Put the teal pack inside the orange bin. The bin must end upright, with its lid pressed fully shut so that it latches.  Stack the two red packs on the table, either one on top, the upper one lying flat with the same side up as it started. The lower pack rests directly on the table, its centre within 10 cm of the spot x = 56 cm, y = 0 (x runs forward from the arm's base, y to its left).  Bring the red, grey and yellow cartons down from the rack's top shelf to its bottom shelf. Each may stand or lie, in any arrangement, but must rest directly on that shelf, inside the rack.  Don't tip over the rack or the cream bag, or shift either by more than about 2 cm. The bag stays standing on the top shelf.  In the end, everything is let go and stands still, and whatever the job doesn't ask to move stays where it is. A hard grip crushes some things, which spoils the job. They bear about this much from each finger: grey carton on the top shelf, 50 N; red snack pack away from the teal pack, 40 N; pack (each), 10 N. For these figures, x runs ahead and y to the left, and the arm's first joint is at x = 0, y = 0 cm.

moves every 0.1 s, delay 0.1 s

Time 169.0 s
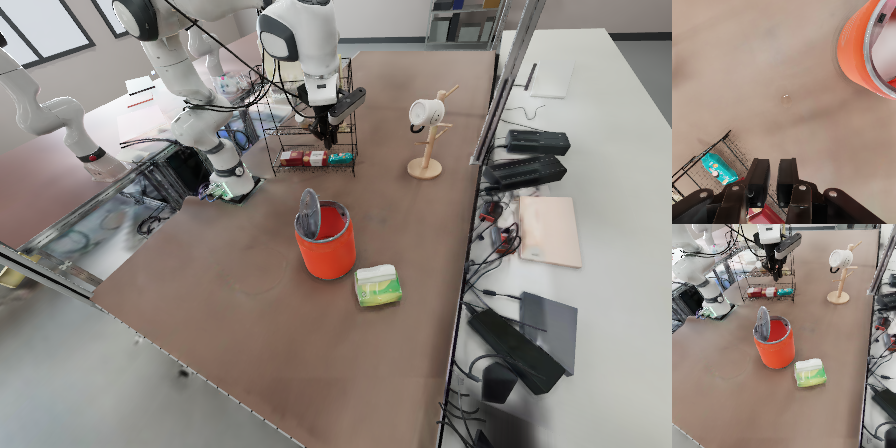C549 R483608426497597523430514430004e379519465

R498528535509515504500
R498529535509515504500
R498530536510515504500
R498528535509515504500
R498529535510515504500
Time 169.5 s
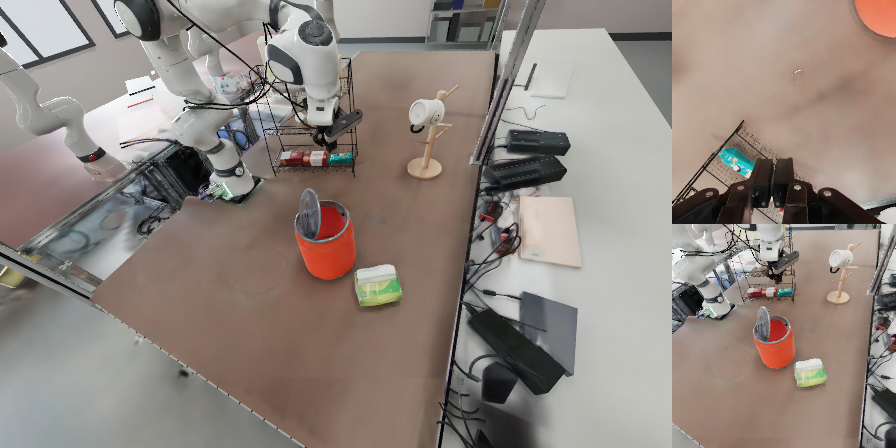C549 R482620439497594535418518445000e380520465

R498530536510516505500
R498528534509515504500
R498529535509515505500
R498530537510516505500
R498528535509515505500
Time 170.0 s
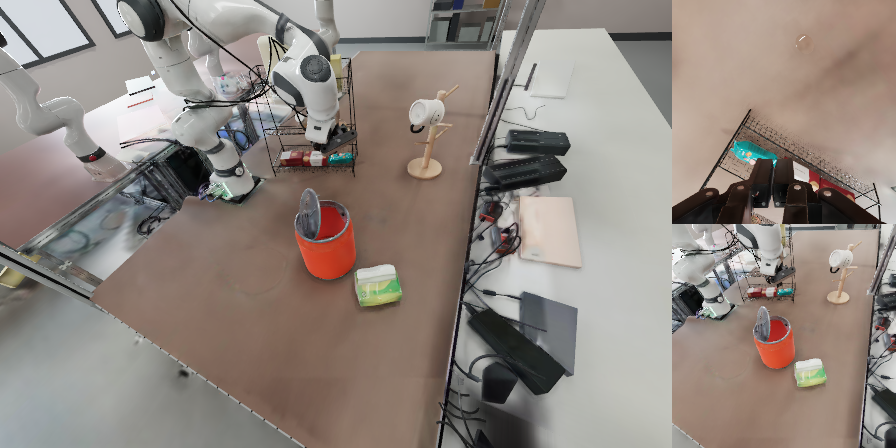C549 R480630450498589546410519460000e381520465

R498529535509515505500
R498530536509515505500
R498528534509515505500
R498529535509515505500
R498528534509515505500
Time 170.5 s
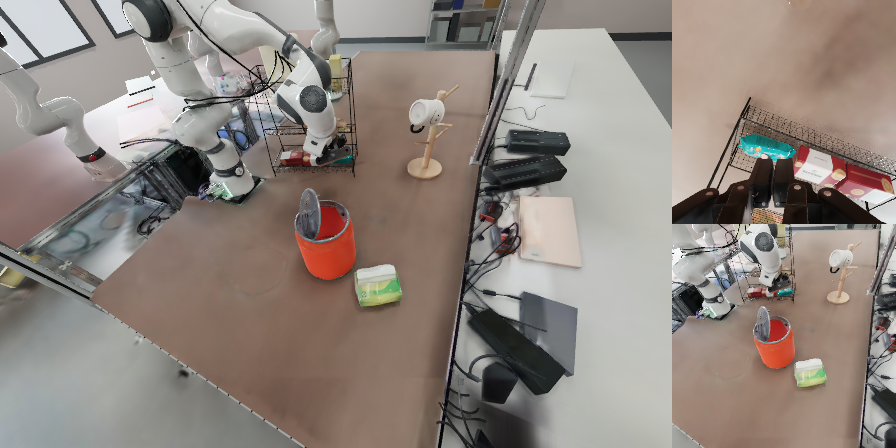C549 R479643464503582557403517480000e384521465

R498527532509514505500
R499519523506511504500
R499516519505510504500
R501512517505509504500
R501511517505509503500
